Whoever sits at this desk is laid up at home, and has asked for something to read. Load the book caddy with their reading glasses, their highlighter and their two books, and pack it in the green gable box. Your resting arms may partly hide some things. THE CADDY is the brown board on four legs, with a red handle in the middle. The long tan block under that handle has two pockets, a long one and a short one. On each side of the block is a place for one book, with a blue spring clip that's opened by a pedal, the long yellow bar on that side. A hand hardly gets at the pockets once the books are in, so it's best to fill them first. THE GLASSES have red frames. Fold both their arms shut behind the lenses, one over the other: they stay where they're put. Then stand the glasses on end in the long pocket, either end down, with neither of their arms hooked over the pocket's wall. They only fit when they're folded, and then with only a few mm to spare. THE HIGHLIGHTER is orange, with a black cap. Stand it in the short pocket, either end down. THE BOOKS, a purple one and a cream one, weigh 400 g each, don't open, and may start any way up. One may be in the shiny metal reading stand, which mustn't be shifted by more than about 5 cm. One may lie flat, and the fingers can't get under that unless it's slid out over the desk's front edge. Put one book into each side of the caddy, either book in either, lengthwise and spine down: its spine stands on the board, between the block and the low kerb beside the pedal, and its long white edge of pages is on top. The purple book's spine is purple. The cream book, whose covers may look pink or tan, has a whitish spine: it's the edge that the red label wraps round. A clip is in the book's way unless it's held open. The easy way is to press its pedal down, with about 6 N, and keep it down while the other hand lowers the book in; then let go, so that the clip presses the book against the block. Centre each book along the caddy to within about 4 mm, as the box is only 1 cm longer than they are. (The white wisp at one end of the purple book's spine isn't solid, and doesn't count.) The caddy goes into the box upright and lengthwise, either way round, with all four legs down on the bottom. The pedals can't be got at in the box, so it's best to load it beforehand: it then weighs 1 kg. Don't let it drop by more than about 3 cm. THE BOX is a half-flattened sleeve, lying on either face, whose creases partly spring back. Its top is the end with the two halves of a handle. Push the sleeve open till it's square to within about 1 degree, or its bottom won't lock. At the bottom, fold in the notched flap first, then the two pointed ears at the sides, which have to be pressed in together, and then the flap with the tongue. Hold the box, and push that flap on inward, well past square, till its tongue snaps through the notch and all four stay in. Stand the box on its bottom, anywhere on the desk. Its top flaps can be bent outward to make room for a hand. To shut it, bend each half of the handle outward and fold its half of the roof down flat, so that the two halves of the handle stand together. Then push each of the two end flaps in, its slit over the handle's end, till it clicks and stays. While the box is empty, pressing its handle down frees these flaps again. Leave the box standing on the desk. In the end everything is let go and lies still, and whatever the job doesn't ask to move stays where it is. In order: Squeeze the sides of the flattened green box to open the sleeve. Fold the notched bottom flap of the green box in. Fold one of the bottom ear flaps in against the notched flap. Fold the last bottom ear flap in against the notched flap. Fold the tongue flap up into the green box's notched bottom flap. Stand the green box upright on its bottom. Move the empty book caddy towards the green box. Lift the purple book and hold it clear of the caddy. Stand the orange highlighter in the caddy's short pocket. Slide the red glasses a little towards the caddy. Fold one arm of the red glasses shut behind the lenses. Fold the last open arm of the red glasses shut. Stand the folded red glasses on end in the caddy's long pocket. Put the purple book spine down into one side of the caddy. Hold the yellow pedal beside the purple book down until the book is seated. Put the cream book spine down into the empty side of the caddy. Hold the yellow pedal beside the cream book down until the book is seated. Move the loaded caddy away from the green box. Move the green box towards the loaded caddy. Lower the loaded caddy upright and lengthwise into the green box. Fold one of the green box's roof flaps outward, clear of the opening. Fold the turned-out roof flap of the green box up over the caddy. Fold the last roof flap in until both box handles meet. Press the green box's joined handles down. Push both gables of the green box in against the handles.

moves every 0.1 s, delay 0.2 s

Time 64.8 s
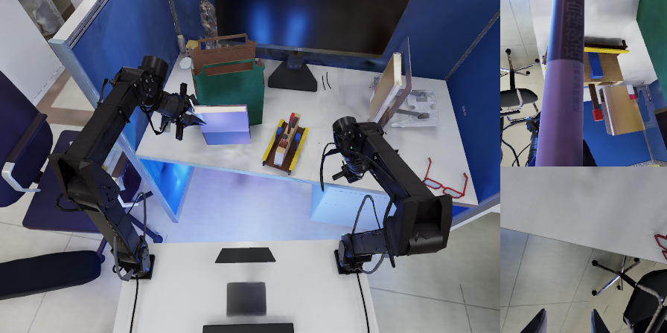C560 R589687352550587504582451528030 L466658381570570514500481598019

R563513493485469524500
R563514495492468524500
R563512501498470521500
R562511506502473519500
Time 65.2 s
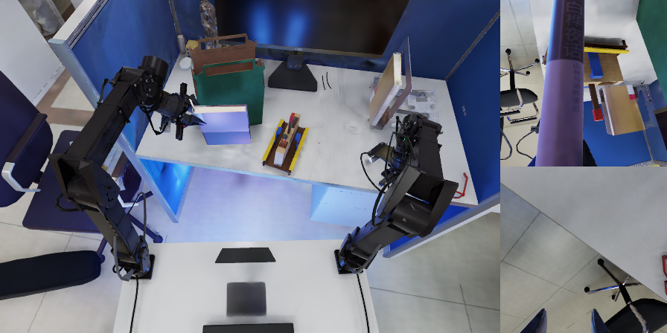C560 R616692349527596490578484560030 L466658381570570514500481598019

R556508511504479515500
R550506514504483512500
R542504515504487509500
R535504514504490509500
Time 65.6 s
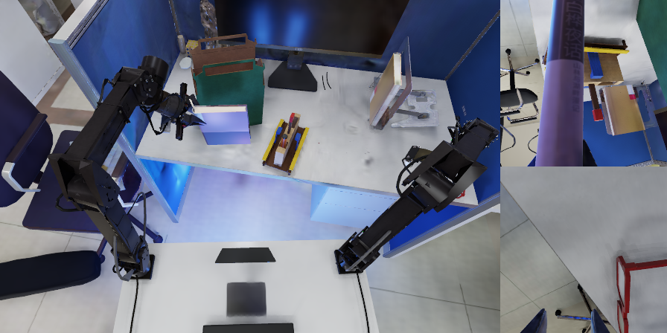C560 R642696353509599496561498579030 L466658381570570514500481598019

R516502507502494507500
R500501501501497505500
R493499500500499503500
R495499502
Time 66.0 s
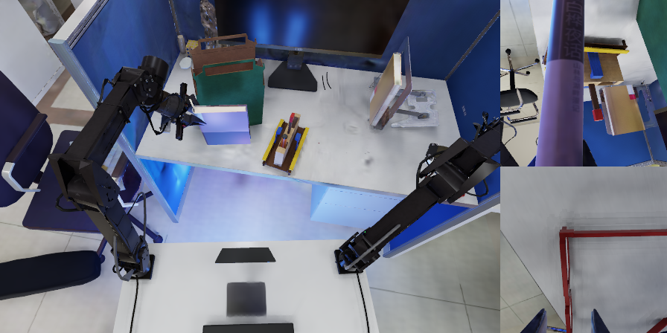C560 R655698357503600499553499585030 L466658381570570514500481598019

R495499502
R495499501
R496499501
R496499501
R495498501
R495499501
R496499501
R496499501
R496499500
R496499500
R495499501
R495499501
R496499500
R496499501
R495499501
R495499501
R496499501
R496499500
R496499500
R495499501
R495499501
R494510501
R494521500501500503500
R494527501501499503500
R495527503
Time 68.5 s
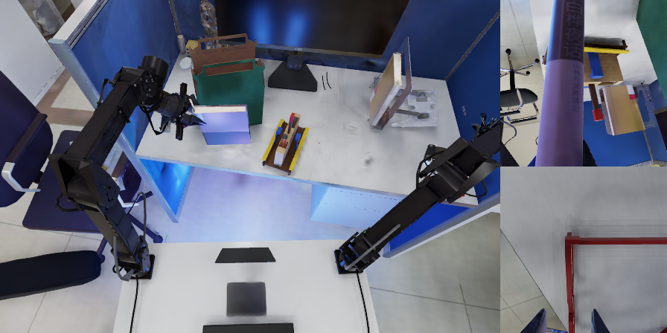C560 R654700357501600499552500585030 L466658381570570514500481598019

R495518503502500502470
R496507503502500502470
R497500503502500502483
R496500502
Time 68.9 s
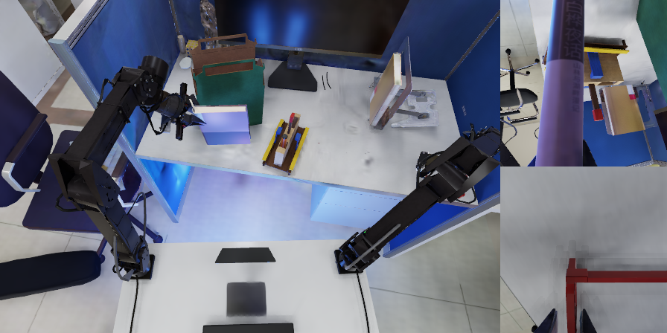C560 R653709356501600499552501586010 L466658381570570514500481598019

R496500503
R496500503
R488495505501502502497
R480490508501504502497
R469490511501508501497
R463492513501511501497
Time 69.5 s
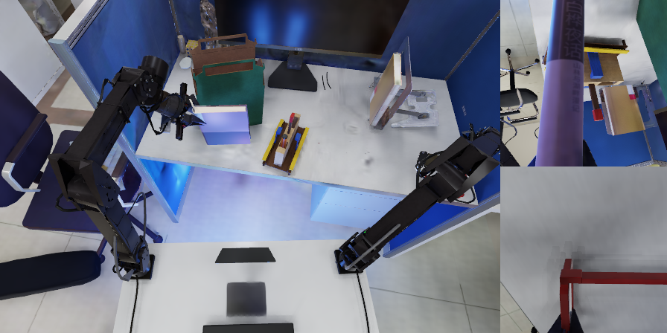C560 R652708357500600499552500585003 L466658381570570514500481598019

R462496513501512501497
R467498512501511501497
R474498509500509501497
R479499507500508501497
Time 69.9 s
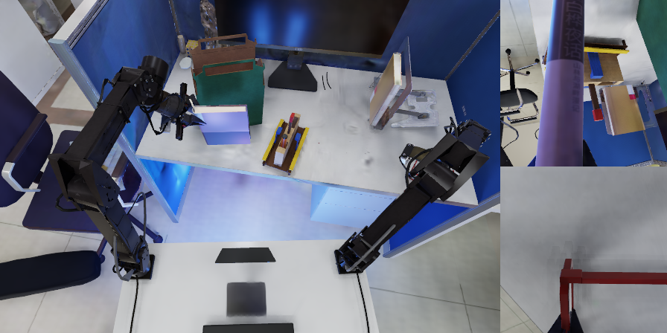C560 R639706361500600500561500579003 L466658381570570514500481598019

R481500506500507500497
R484500505501506500497
R487499504501505501497
R490499503501504501497
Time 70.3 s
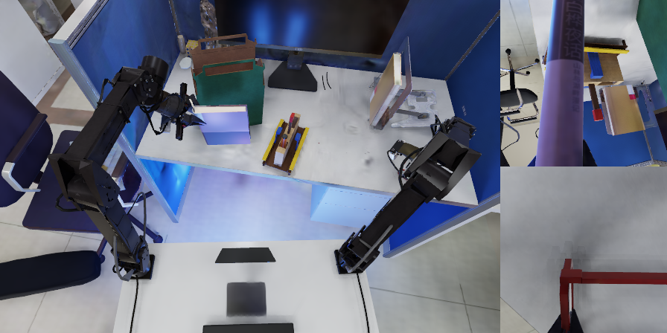C560 R631707364501600499567500574003 L466658381570570514500481598019

R491501502500503501497
R491502503
R491503503500502501497
R492504502501503501497
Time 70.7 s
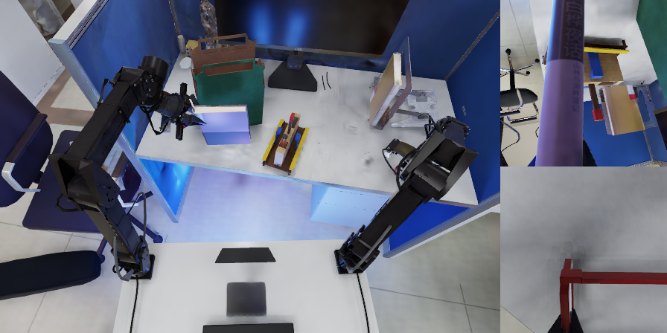C560 R628708364501600499570500571003 L466658381570570514500481598019

R494502501
R496500501
R496500501
R496500501500500501523
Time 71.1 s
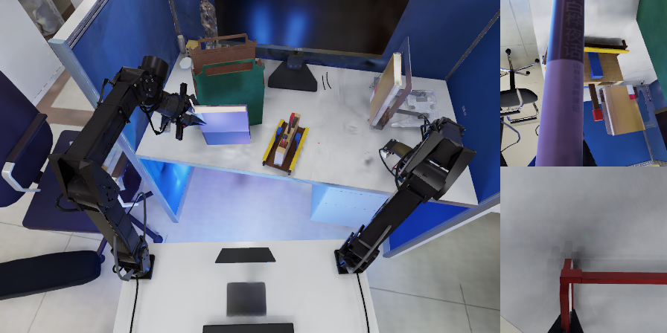C560 R627709365501600500572499570003 L466658381570570514500481598019

R496500501500500501523
R496500500500500502517
R497500499
R496500500
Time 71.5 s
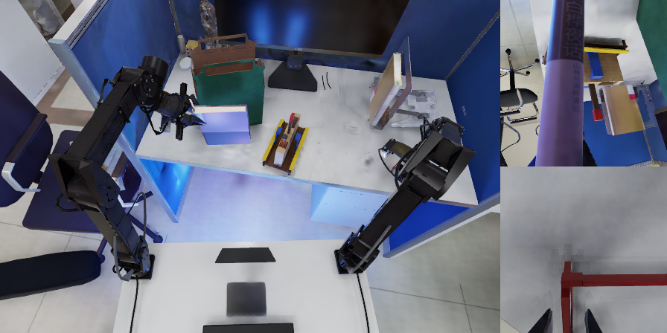C560 R626709365502600500571499570023 L466658381570570514500481598019

R496500500
R496500500
R496500499
R496500499
R496500500
R496500500
R496500499
R497500499
R496499500
R496500500
R496500500
R496500500
R496499500
R497500499
R497500499
R496499500
R496500500
R496500500
R496500500
R496500499
R496500500
R497500500
R497500500
R497499500
R497499500
R497500500
R496500500
R496491500
R497482500
R497476500
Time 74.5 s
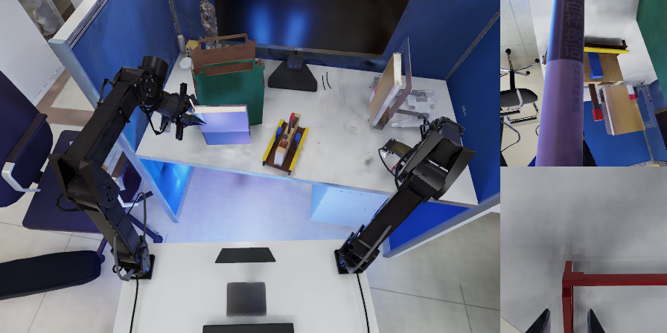C560 R626708365501600500571499570025 L466658381570570514500481598019

R496475499
R505474493498515508540
R515472487497530514540
R519483482495538518539
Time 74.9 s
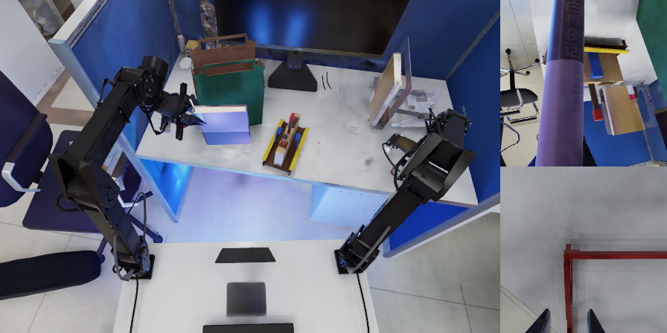C560 R627700366501600500573500569032 L466658381570570514500481598019

R515493481494539519520
R511505485495535518508
R511511489496532516500
R510515492496527514500
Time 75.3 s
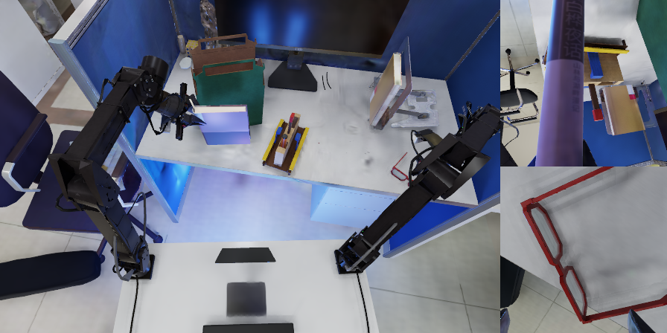C560 R637695361483599497594517531076 L466658381570570514500481598019

R508515494497523512500
R502508497498514508500
R497501500500507504500
R495497501501502502500
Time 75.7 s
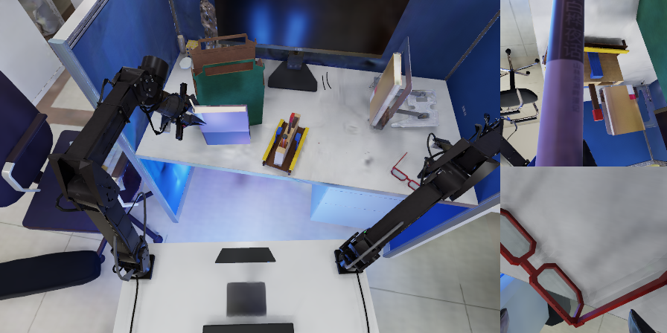C560 R642701357469595499595531499076 L466658381570570514500481598019

R495497502
R496496502
R496496502
R497496502
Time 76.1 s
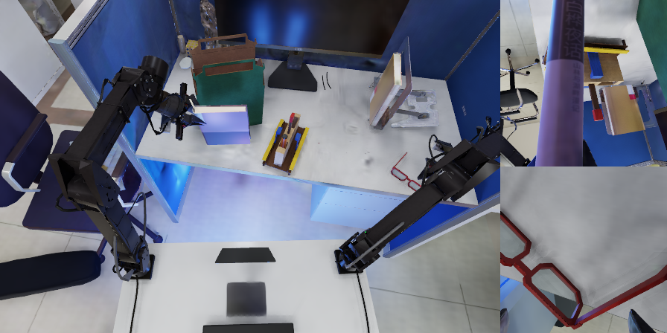C560 R642702357468595500595532495076 L466658381570570514500481598019

R497496502
R496496502
R496496503
R497496502
R497496502
R497496502
R496496502
R496496502
R497497502
R497497501
R497497501
R497497501
R497497501
R497498501
R498498501
R499498500
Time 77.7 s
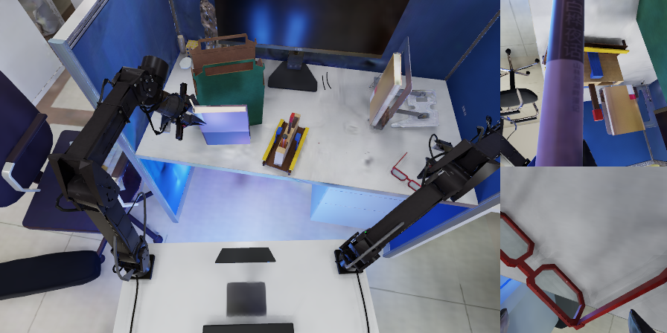C560 R642701357467595501594533495076 L466658381570570514500481598019

R499499500
hold
R500505501
R502512502500501501500
R503516502
R503518501
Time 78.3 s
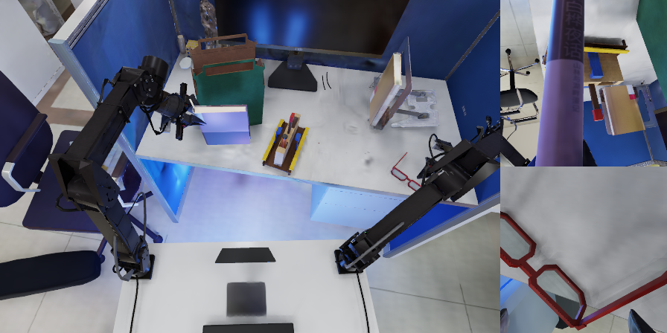C560 R642702357467594501594533495076 L466658381570570514500481598019

R502516500
R501514500
R499509501500501500496
R496504501
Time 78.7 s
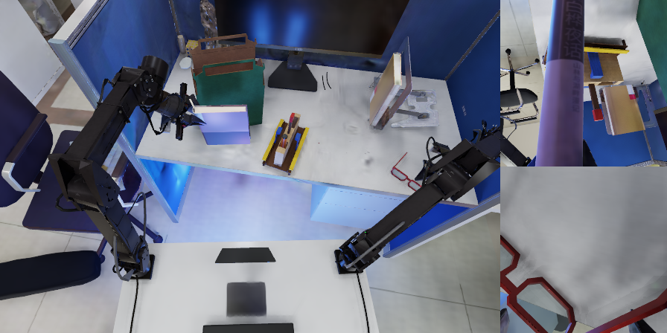C560 R642707358467594501594533495076 L466658381570570514500481598019

R496502500499501500487
R496502501499500500489
R496502501499500500484
R496502501500500499489
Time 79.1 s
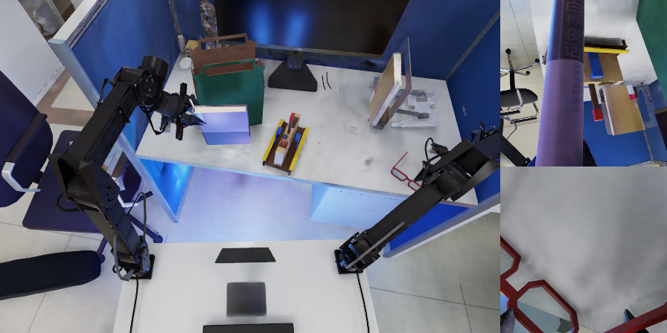C560 R641707358466594501594534494067 L466658381570570514500481598019

R496502501500500499489
R496502501500500499494
R496502501499500499487
R496502501499500500489
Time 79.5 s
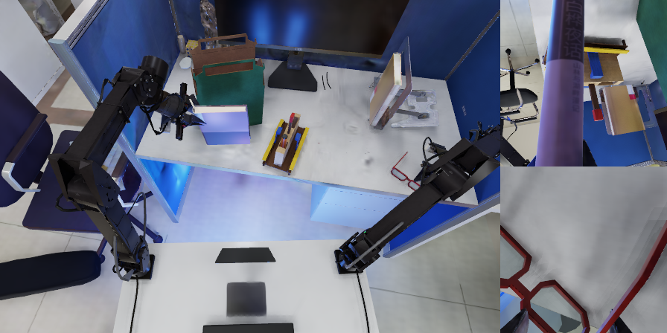C560 R639706358466594502594534494051 L466658381570570514500481598019

R496502501499500500484
R496502501500500499488
R496502501500500499483
R496502500500500499489
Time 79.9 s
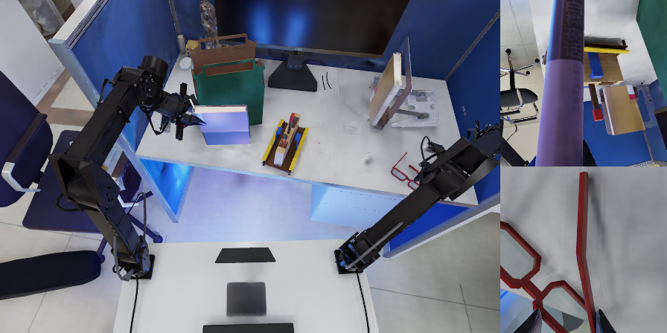C560 R637706358466594501594534494033 L466658381570570514500481598019

R498503500499500499494
R501504500
R501504500
R501504500
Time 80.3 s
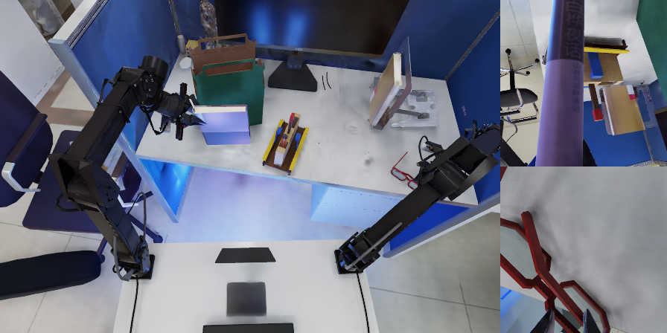C560 R636705358466594502594534494021 L466658381570570514500481598019

R503504500500499499506
R504504500500499500506
R504504500
R502504500
R501503500
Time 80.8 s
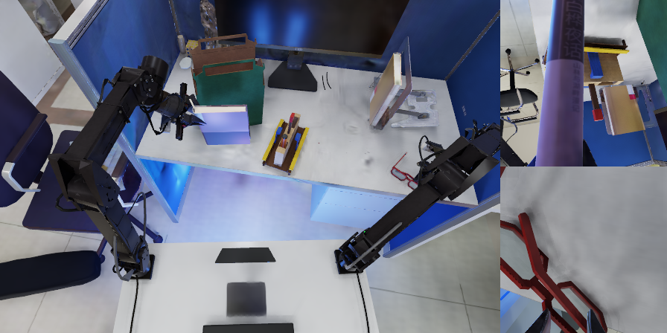C560 R636705358467594502594533494025 L466658381570570514500481598019

R501503500
R500503500
R500504500
R501504499
R501503499
R500503500
R500503500
R500503500
R501503499
R501504499
R500503500
R500503500
R501503500
R501503499
R500503499
R500503500
R500503500
R501503499
R501503499
R500503500
R500503500
R501503499
R501495499
R500487500
R499481499
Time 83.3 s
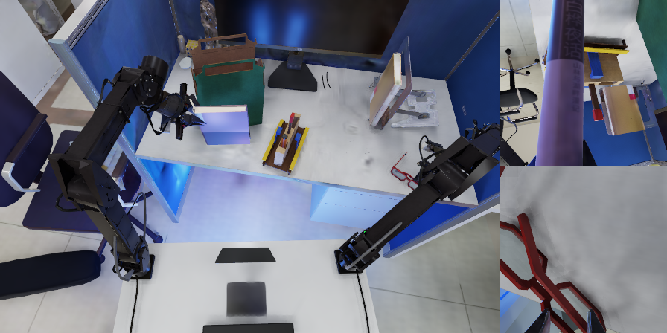C560 R636705358466594502594534494026 L466658381570570514500481598019

R498479498
R489481498500482498540
R481485498500464496540
R477488499500452496538
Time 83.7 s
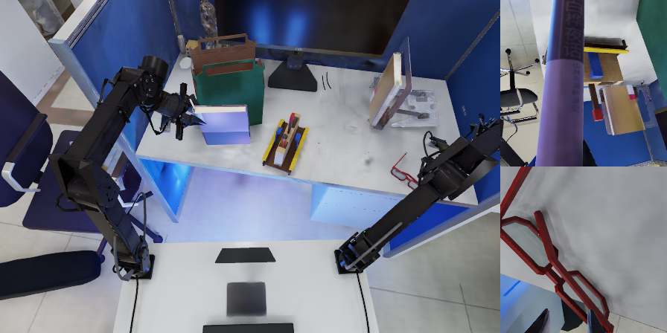C560 R636699359467594501594533497032 L466658381570570514500481598019

R477489498500449496519
R478489497499447497508
R480489497499446498500
R487496504497448499500
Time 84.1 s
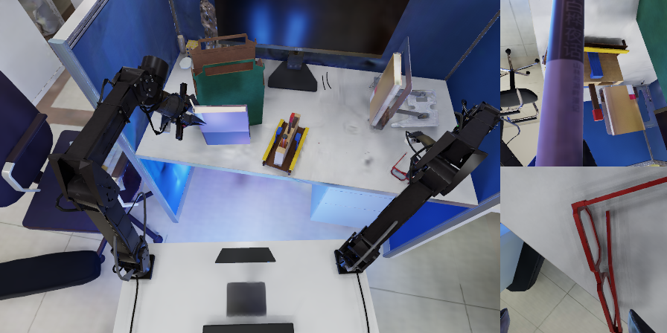C560 R628695359475596486583528549076 L466658381570570514500481598019

R493502511497450500500
R504510519496456501500
R511517524495461501500
R515521525495468501500
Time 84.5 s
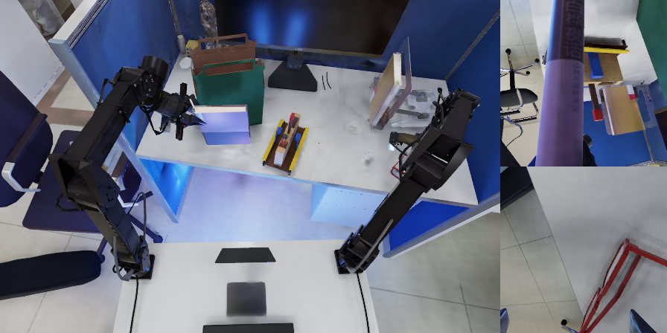C560 R623693363490596474538528588077 L466658381570570514500481598019

R516520524495473501500
R510512513497484500500
R504504501497493500500
R502499498
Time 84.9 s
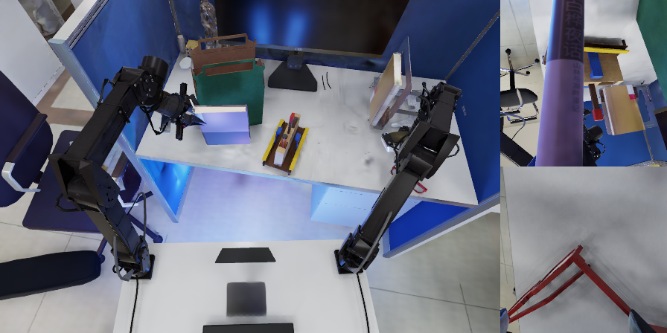C560 R628700373500595468503532595077 L466658381570570514500481598019

R502499497
R501500497
R501500496
R501500496
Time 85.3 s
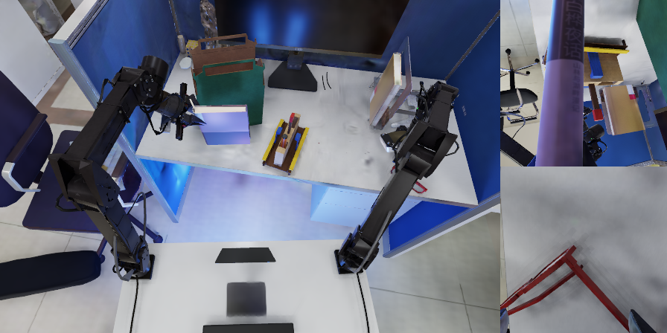C560 R628701374500595468499532595077 L466658381571570514500481598019

R502500497
R502501497
R501501496
R501501496
R501501496
R502500497
R502500497
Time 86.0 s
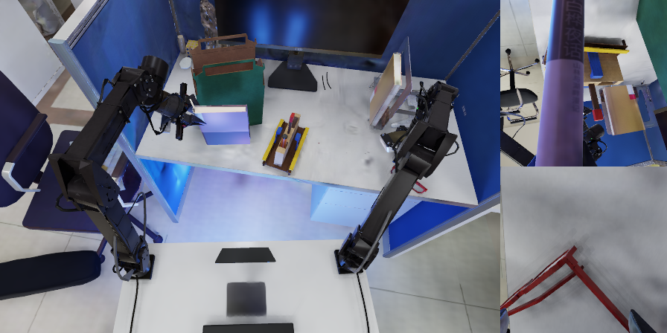C560 R628701374500595468499532595077 L466658381571570514500481598019

R502500497
R501501497
R501501497
R501500497
R502501496
R502501496
R501500497
R501501497
R501501496
R502500496
R502500497
R502500497
R502500497
R502507496
R502514495
R502517496
R503515498499499499500
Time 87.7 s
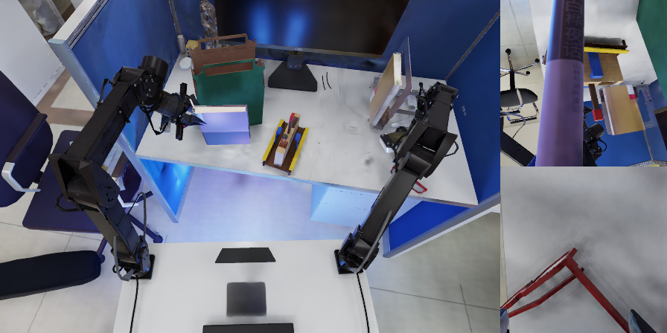C560 R627702374500594467499533594077 L466658381571570514500481598019

R503512499
R502511499
R502507496499499500496
R502504494
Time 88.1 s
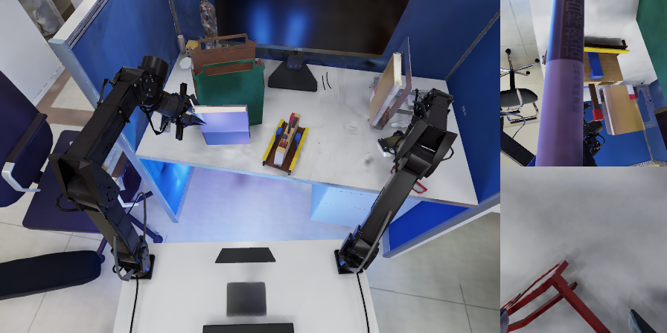C560 R628707374500595467499533594077 L466658381571570514500481598019

R503503493499499500488
R503503493499499500490
R503503493499500499484
R503503494500500499489
